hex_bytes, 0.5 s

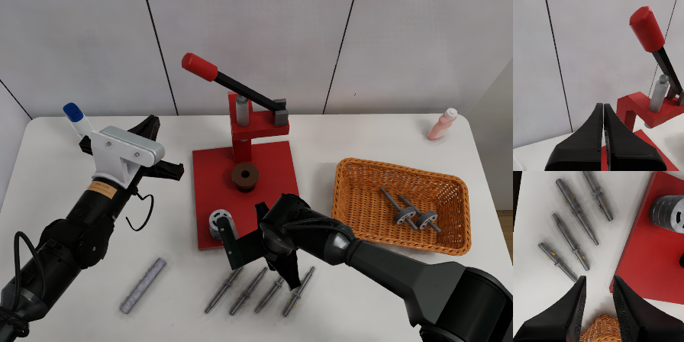R 34 785 235, -5 100 7, -38 -8 92, 27. L -166 552 378, 31 13 94, 95 0 -31, 0. Camera 927, 0 88 47, 100 0 0

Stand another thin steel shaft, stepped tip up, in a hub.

A7E7F48C480A7CD53EB91800800800800800800FFF
